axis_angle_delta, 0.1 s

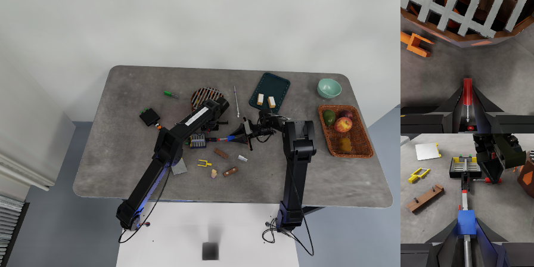R 393 -124 16, -8 87 -49, 100 8 -1, 24. L 444 -7 16, 23 3 -97, 6 -100 -1, 10. Camera -126 47 979, 49 -1 -87, 1 -100 2

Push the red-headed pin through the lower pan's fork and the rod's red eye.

right position: 0.0 0.0 0.0; gripper: 0.0
left position: 0.1 -0.1 0.0; rotation: 0.11 -0.78 0.62 0.9; gripper: 0.0
